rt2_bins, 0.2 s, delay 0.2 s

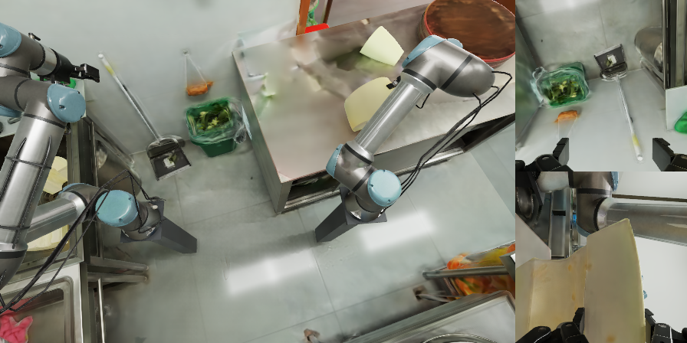R 427 -585 409, -41 90 13, 5 -12 99, 61. L 376 508 649, 44 1 -90, 1 100 2, 87. Camera -270 -9 1331, 38 -2 -92, -8 -100 -1

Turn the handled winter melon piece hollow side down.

0 128 128 128 128 128 128 192 128 128 128 128 128 128 0
